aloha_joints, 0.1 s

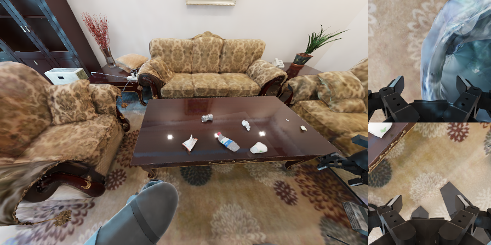R joints -205 -118 116 -89 -90 17, 325 -218 827, 0 -1 -100, -67 -74 0, 85. L joints -138 -31 111 -170 -90 -18, 309 669 275, 0 0 -100, 86 -51 0, 84. Camera 208 405 1285, 69 -4 -72, -5 -100 1
[-2.411, -0.549, 1.937, -2.960, -1.572, -0.313, 0.99, -3.579, -2.052, 2.021, -1.547, -1.575, 0.299, 1.00]

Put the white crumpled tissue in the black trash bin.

[-2.411, -0.518, 1.920, -2.974, -1.572, -0.313, 0.81, -3.579, -2.052, 2.021, -1.547, -1.575, 0.299, 1.00]
